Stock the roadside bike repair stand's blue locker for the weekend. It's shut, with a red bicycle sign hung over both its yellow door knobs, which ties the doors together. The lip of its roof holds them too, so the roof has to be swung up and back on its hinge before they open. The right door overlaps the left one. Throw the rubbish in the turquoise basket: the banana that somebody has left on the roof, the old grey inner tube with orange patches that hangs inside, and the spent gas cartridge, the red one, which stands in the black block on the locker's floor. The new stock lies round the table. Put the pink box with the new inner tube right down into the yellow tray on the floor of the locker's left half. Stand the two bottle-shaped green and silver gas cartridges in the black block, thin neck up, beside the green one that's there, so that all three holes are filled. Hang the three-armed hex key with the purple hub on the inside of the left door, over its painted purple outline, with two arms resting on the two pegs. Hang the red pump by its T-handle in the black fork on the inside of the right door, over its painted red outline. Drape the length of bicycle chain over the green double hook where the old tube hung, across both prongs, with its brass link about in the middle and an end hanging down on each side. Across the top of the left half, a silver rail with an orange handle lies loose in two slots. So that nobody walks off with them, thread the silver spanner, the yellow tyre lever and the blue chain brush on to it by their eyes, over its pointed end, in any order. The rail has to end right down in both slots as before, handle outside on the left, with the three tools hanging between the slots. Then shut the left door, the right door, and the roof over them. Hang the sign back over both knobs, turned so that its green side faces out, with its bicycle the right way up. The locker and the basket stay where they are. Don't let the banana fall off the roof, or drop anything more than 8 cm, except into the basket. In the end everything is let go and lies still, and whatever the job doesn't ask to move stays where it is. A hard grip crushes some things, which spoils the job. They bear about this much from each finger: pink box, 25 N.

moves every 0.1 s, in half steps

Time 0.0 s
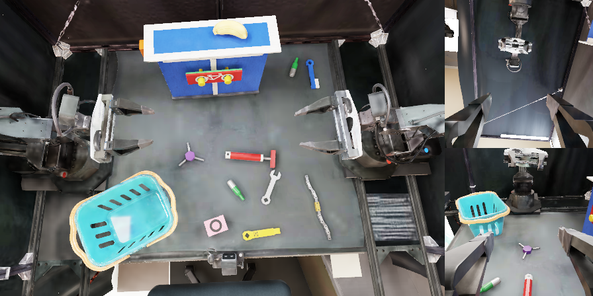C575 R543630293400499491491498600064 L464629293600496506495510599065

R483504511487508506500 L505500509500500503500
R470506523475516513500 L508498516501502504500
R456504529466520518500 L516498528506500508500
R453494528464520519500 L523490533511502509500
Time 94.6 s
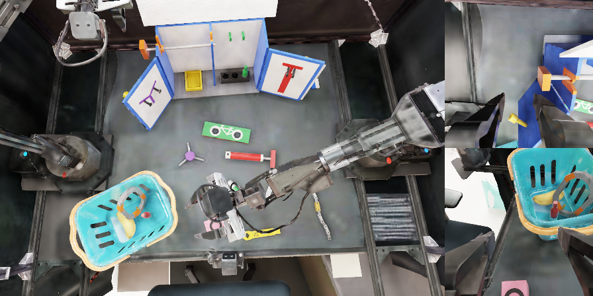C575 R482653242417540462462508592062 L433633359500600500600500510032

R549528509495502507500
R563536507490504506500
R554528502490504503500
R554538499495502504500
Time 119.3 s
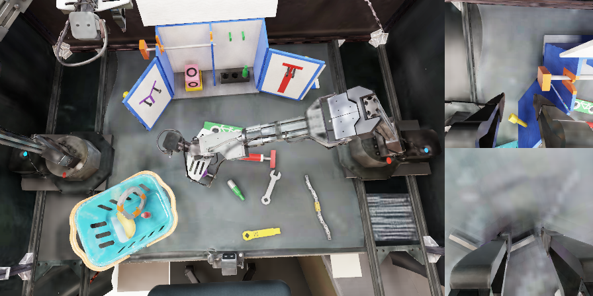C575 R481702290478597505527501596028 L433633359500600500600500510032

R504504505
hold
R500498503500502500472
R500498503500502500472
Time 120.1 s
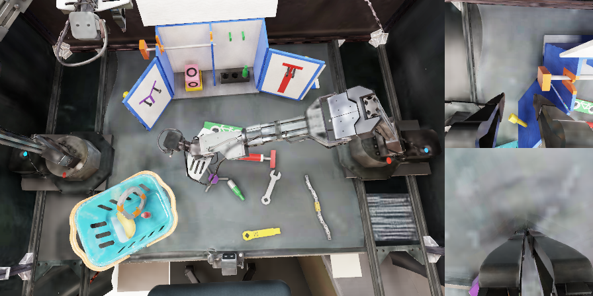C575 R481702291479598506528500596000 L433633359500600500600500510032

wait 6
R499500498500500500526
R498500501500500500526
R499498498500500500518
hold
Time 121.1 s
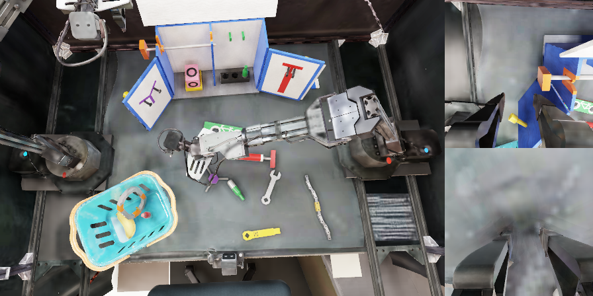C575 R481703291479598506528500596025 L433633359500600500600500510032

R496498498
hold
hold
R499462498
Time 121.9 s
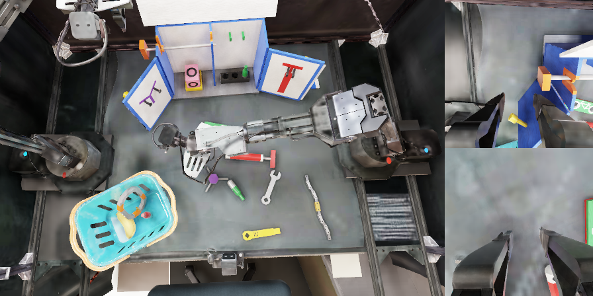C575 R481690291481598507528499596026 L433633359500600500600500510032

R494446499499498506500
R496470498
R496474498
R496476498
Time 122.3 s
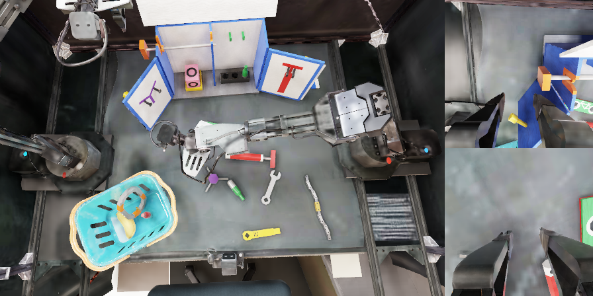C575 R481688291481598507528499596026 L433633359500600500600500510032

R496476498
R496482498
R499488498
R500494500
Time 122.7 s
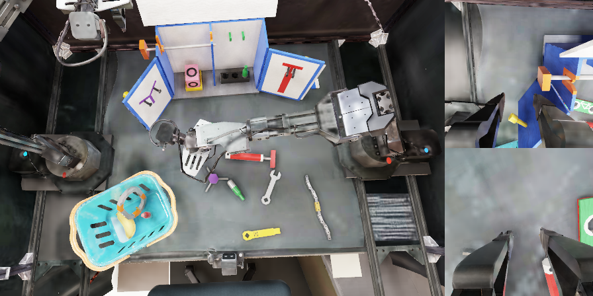C575 R480685291479598506528500596026 L433633359500600500600500510032

R498496501
hold
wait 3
R516470479499488493500
R531438459497478484500
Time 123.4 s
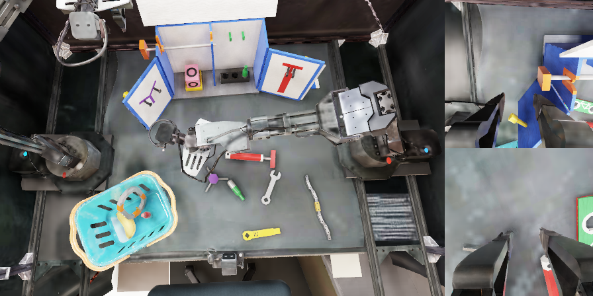C575 R481684291480598506526500597026 L433633359500600500600500510032

R547450440497474481500
R553482430496474483500
R552504431497476484500
R542512454498484488500
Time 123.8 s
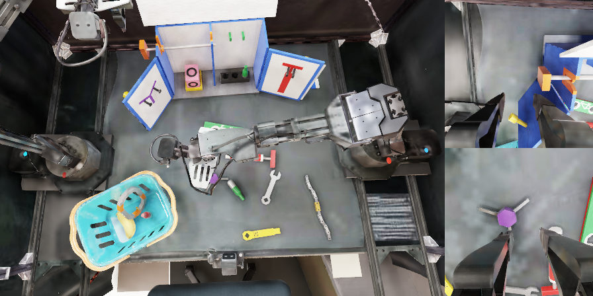C575 R488677280489599501510500599026 L433633359500600500600500510032

R537526469500488487500
R533534480500490487500
R531538482500490487500
R531536482499490490500
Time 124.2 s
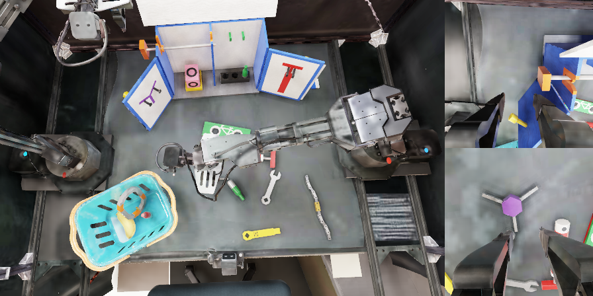C575 R492680278493600500505500600026 L433633359500600500600500510032

R527532483501490492500
R524528485499492493500
R520522483499492493500
R520522486499494493500
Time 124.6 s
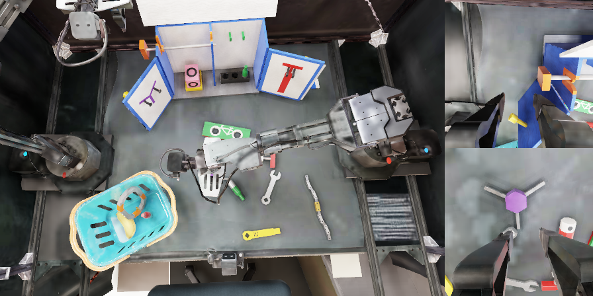C575 R494682276495600499501501600026 L433633359500600500600500510032

R521526485501494492500
R523524486501494492500
R518520490501496494500
R516520492501498494500
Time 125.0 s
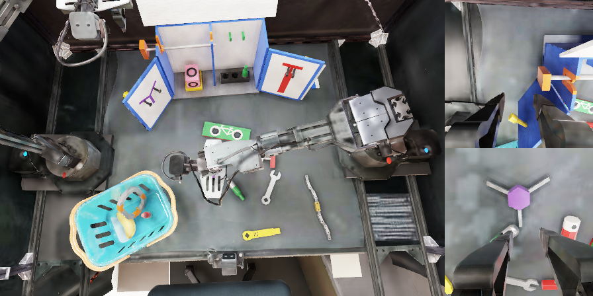C575 R496684275497600499499501600026 L433633359500600500600500510032

R512514493
R510514494
R510512494
R512512493
R510512494
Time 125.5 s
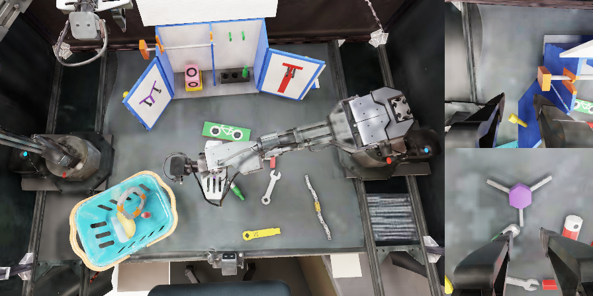C575 R497685275497600499498501600026 L433633359500600500600500510032

R507510496
R503506497
R503506500
R501504502
R501504502
R500504500
R502504499
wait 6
R510528499
R518550500
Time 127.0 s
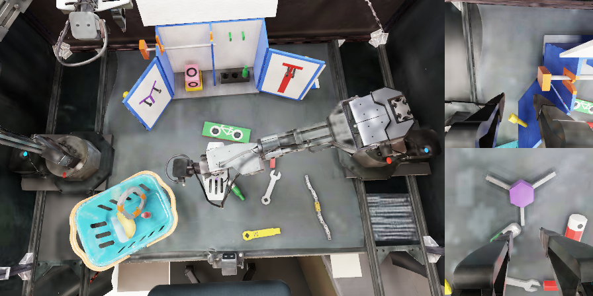C575 R498688274499600500498500600026 L433633359500600500600500510032

R518556500500498500500
R512534498
R507530499
R504530499
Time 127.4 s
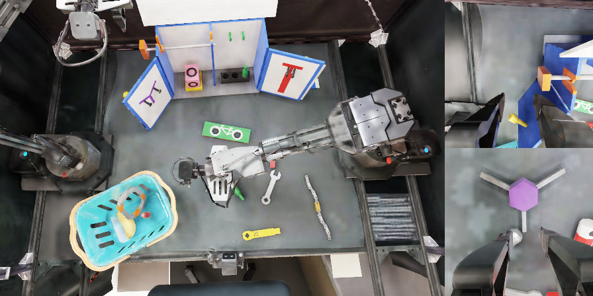C575 R500695274498600499497501600026 L433633359500600500600500510032

R503532500
R503528500
R503522500
R503520500
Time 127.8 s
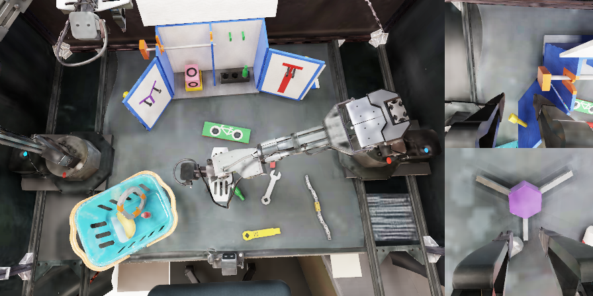C575 R501699274498600499497501600026 L433633359500600500600500510032

R504520502
R503520500
R501518502
R502514499
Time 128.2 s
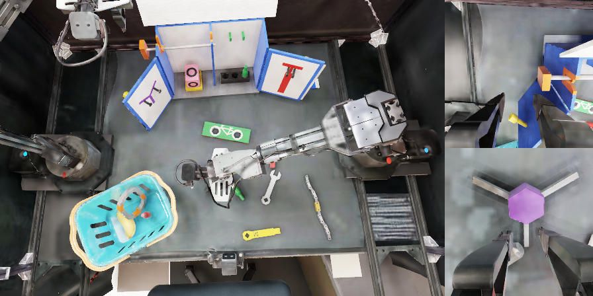C575 R501702274498600499497501600026 L433633359500600500600500510032

R502506499
R501504502
R501504502
R501504502
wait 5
R500500500500500500474
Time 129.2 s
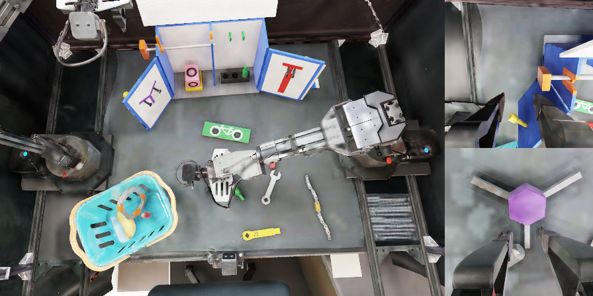C575 R501703274499600499497501600026 L433633359500600500600500510032

R500500500500500500474
R500500500500500500487
hold
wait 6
R500476500
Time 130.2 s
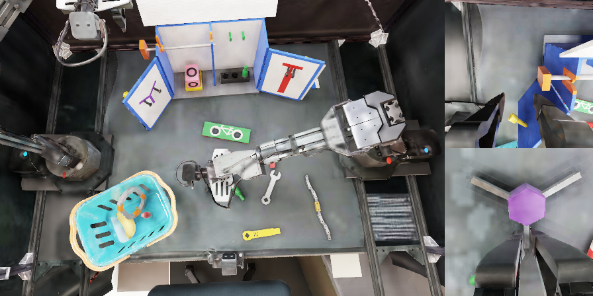C575 R501703274499600499497501600004 L433633359500600500600500510032

R497450500
R494430499
R489416499498500507497
R484416503490500522497
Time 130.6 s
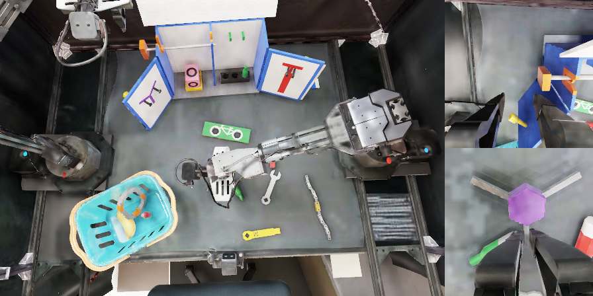C575 R503697274502600500497500600004 L433633359500600500600500510032

R482422510483502535497
R482430525481506542497
R481440539481510542497
R477448548482512544497
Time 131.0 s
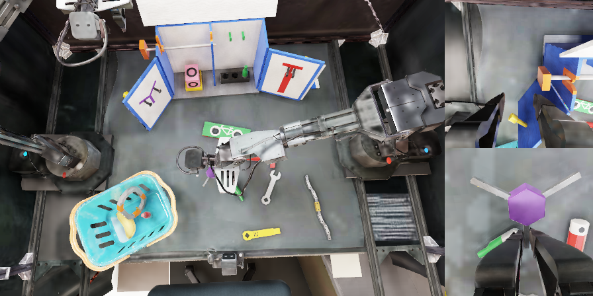C575 R500686277478597489498511599004 L433633359500600500600500510032

R476452549485512544497
R474458553487514544497
R471460553490516545497
R468464555493518545497
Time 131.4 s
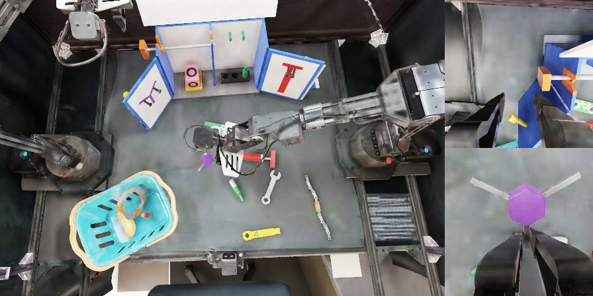C575 R495681285453587485502518598004 L433633359500600500600500510032

R466466557496518545497
R463468559499518545497
R463472559502520546497
R459474563506522545497
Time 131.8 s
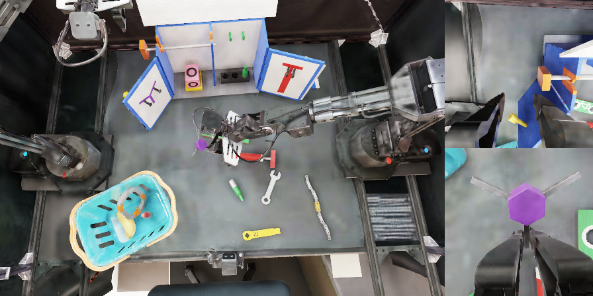C575 R490678293434574489506519598004 L433633359500600500600500510032

R459476560507522543497
R458478561511522541497
R456482563512522539497
R453490560517522536497
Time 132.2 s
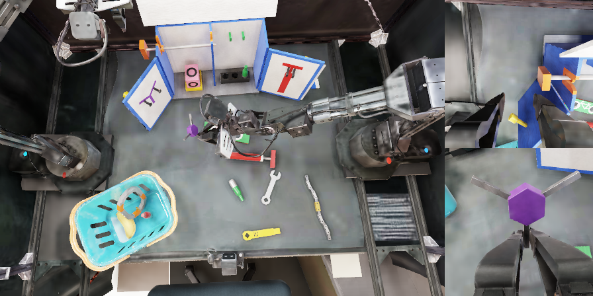C575 R482673302416555502512516598004 L433633359500600500600500510032

R453494560517526536497
R454496554518526534497
R453492550520524533497
R448488541523524533497
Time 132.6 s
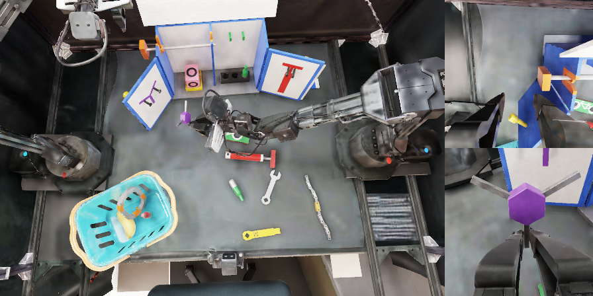C575 R474673313409534522526507596004 L433633359500600500600500510032

R445482538523524533497
R446482535523524533497
R447482534523524533497
R448484531524526532497
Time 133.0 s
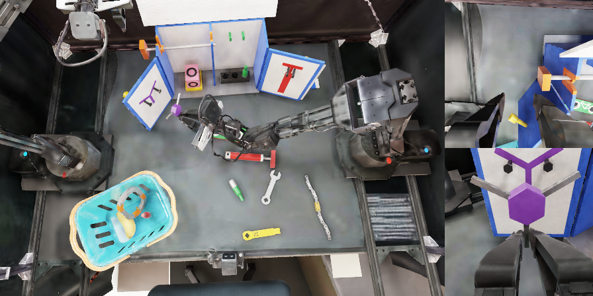C575 R467672318409516537538501593004 L433633359500600500600500510032

R452484527523524530497
R467484517516516523497
R473486515509508514497
R473484515504504507497
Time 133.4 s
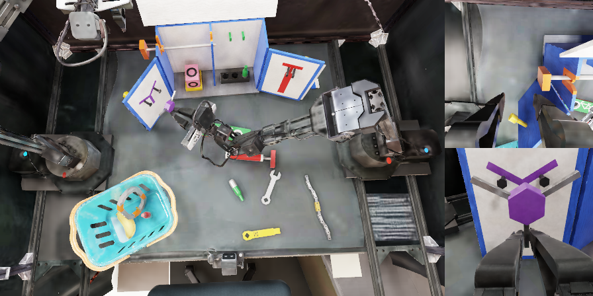C575 R461672322412500548548497588004 L433633359500600500600500510032

R474486516
R478488518
R481488521
R481488524
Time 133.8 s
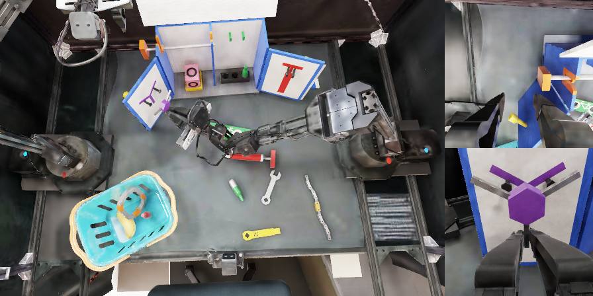C575 R457672322412500548548497588004 L433633359500600500600500510032

R482486523
R484486521
R487486516
R490484513
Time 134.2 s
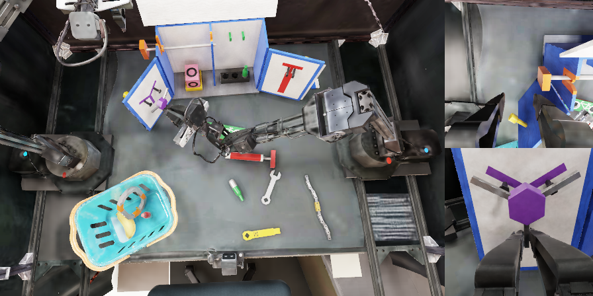C575 R455672324412500548548497588004 L433633359500600500600500510032

R493486511
R496486511
R496486511
R496486511
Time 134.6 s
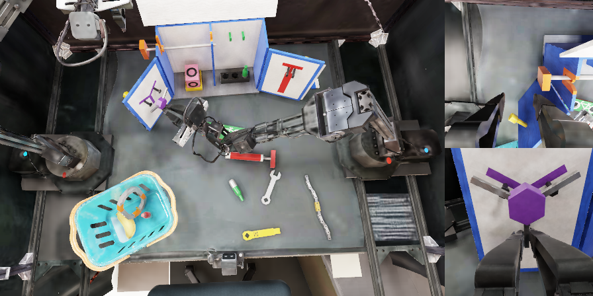C575 R455672324412500548548497588004 L433633359500600500600500510032

R498488510
R499492508
R497492503
R499496498
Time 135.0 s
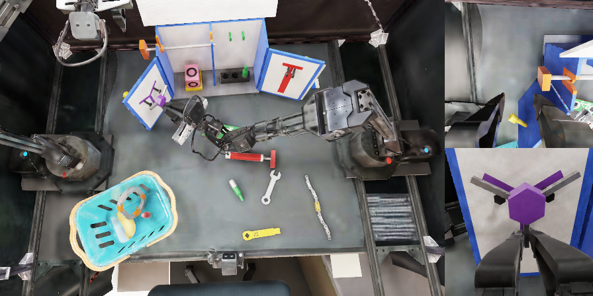C575 R455671326413499548548497587004 L433633359500600500600500510032

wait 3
R496500501
R490502503498500501497
R490504503
R494506505
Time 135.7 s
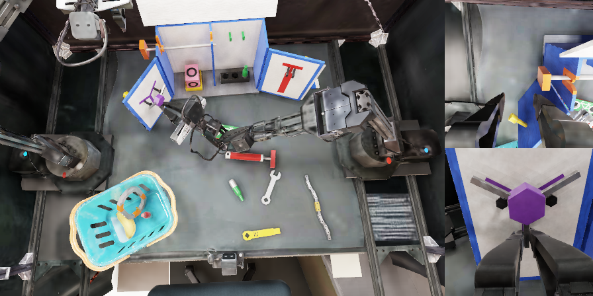C575 R453670326413498548548498587004 L433633359500600500600500510032

R499506506
R500504503
R500506503
R498506501
hold
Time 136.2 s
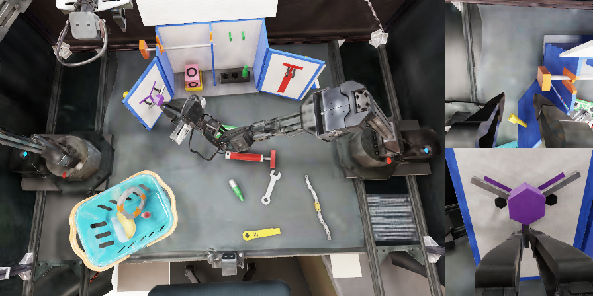C575 R453670326413498548549498587004 L433633359500600500600500510032

R495502504
R490502506
R488498507
R488502507
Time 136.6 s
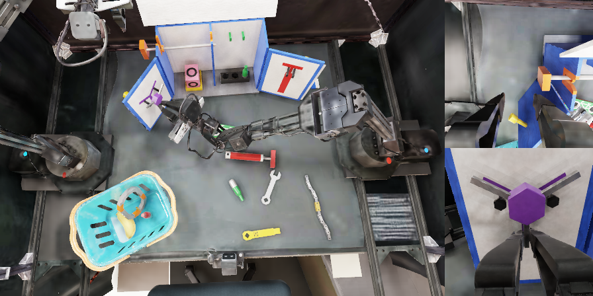C575 R452671327413498548548498587004 L433633359500600500600500510032

R488502507
R490498506
R488498507
R486498509
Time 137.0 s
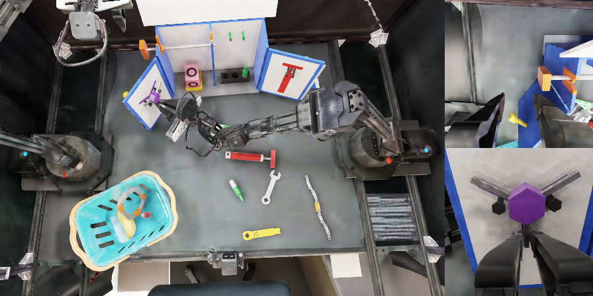C575 R450671328413498548548498587004 L433633359500600500600500510032

R488502507
R494500505
R496498501
hold
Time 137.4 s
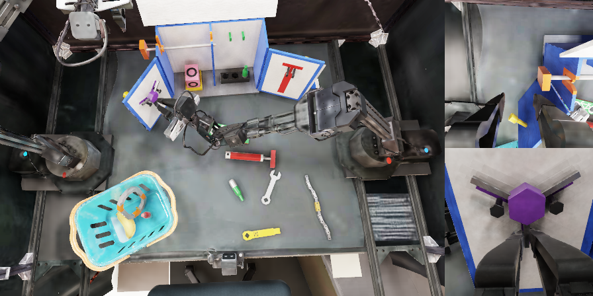C575 R448671329413498548549498587004 L433633359500600500600500510032

hold
R500504500
R499508498
R499512498
R500512500
R500506497
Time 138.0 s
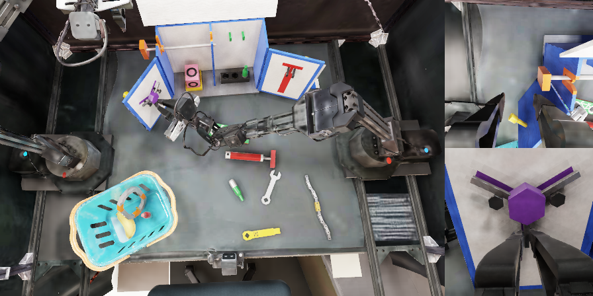C575 R448673329413498549549497587004 L433633359500600500600500510032

hold
hold
hold
hold
R500504497
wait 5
R500502500499500498514
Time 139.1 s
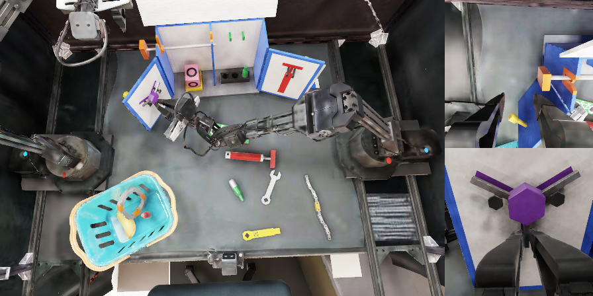C575 R448673329413498549549498587005 L433633359500600500600500510032

R501502502500500500512
R501502502500500500509
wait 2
R500496500
R520500486
